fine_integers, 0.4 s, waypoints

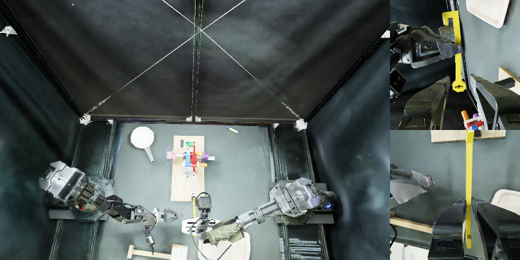R -107 -12 132, 30 25 -92, 3 -97 -25, 5. L -82 45 145, 2 -97 -25, 13 25 -96, 27. Camera -218 11 1249, 43 -1 -90, 2 -100 2
-10734,-1196,13203,-28494,136,-4504,549,-8217,4512,14452,1380,24119,-18578,2705

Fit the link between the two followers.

-10853,-1034,13079,-28515,262,-4766,0,-8219,4514,14451,1381,24119,-18577,2804
